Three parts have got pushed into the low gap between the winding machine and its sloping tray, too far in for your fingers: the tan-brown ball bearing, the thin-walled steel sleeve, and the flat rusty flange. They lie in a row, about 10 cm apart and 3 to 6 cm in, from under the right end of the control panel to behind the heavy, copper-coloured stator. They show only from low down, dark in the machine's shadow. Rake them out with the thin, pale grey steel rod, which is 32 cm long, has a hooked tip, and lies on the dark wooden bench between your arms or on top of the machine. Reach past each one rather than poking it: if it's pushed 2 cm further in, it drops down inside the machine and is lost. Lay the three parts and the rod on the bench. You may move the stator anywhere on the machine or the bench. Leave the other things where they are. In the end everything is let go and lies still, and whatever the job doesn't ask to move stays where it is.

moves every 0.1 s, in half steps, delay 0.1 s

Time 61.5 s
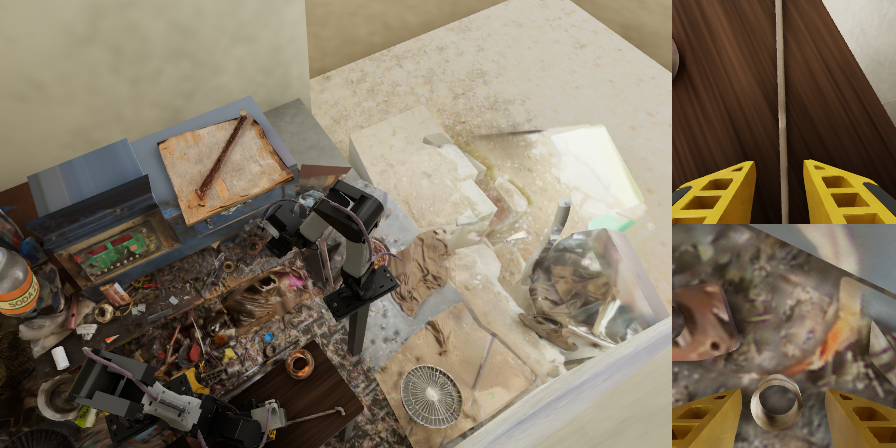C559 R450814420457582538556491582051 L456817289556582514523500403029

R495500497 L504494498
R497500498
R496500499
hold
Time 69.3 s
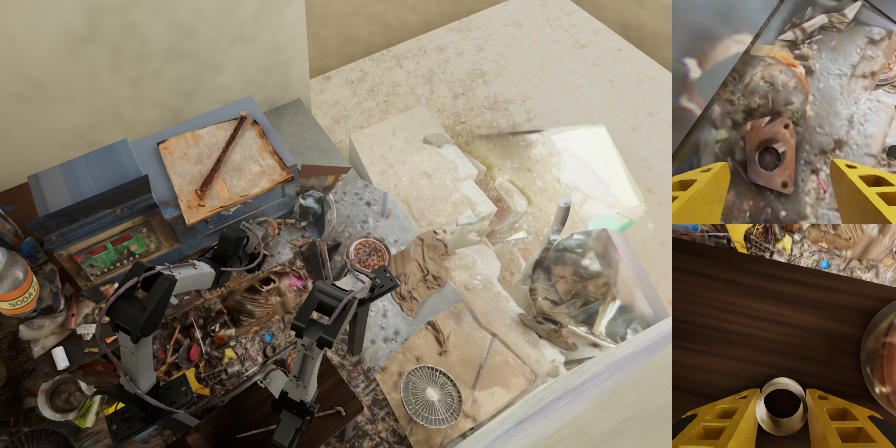C559 R462828307468591527563499577027 L435805409525570567586516452063

R498500496
R497498498
R497498498 L500502497
R497498498 L500504497
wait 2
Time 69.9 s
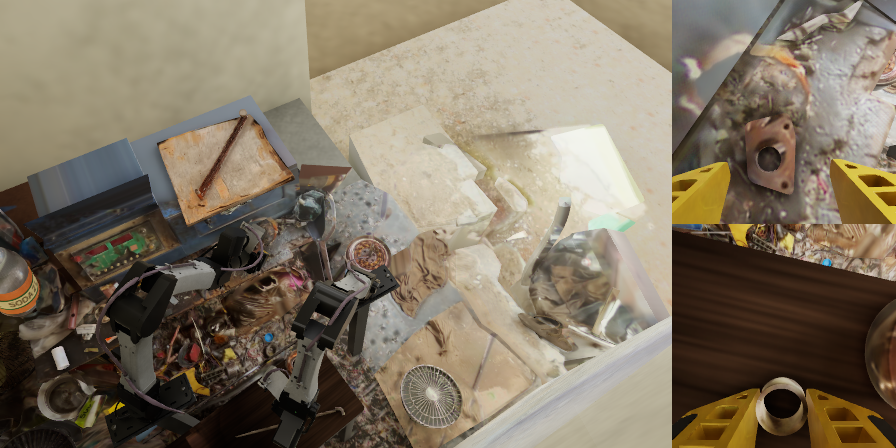C559 R462828307468591527563500578027 L435805409525570567586516452063

L500504497
L500504497
R499500502502500501518 L497520515
R499500502500500500518 L494536530497502500500
R499500502500500500515 L495530528
R500482503 L502508526
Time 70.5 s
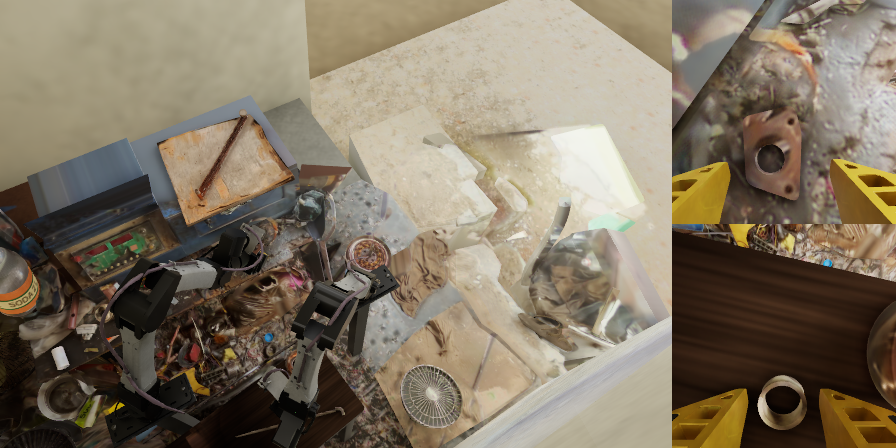C559 R461828307468591527563500578044 L432813411522573565587515453063

R500466503 L512486521507506497500
R498456499 L513486519507506497500
R496450492 L510494517506506499500
R493446485492500504500 L509494516504504498500
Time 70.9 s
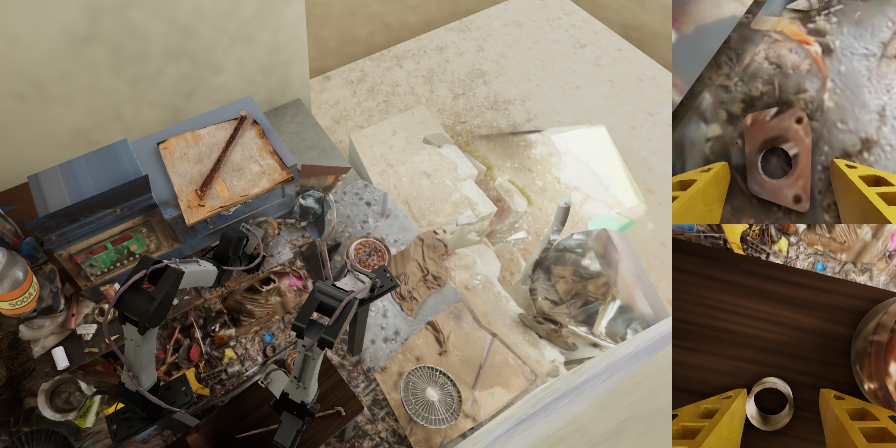C559 R462826308469590530563496578044 L432813412523572566586516452063

R493448485492500504500 L509492516
R494452488493500503500 L507494515
R495454489493500503500 L505496513
R495456489492500504500 L506498512
